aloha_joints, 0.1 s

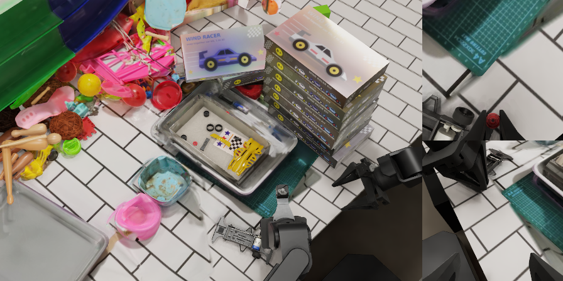R joints 6 36 27 -126 -33 19 46, 263 -78 108, 41 71 -57, 87 -50 0, 59. L joints 36 -35 -82 119 41 42 -63, 320 65 41, 35 -28 -90, -64 -77 -1, 11. Camera 122 459 1151, 38 -34 -86, -67 -74 0
[0.635, -0.604, -1.438, 2.071, 0.708, 0.730, -1.102, 0.11, 0.097, 0.631, 0.470, -2.200, -0.578, 0.326, 0.811, 0.59]

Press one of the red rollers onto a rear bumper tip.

[0.621, -0.603, -1.439, 2.066, 0.711, 0.730, -1.101, 0.00, 0.097, 0.631, 0.470, -2.200, -0.578, 0.326, 0.811, 0.60]
